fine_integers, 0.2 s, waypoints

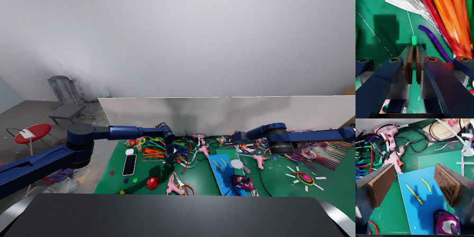R 449 -329 218, 42 11 -90, -8 -98 -16, 52. L 390 42 17, 0 -1 -100, 68 -73 1, 4. Base. Camera 16 -1 822, 74 0 -67, 1 -100 1
44903,-32919,21811,-29275,1687,-6427,5166,38987,4230,1743,29203,11418,4,354,0,0,0

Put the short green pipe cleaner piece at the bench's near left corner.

44910,-32941,21810,-29278,1706,-6425,5226,38894,4154,2774,29219,11364,16,0,0,0,0
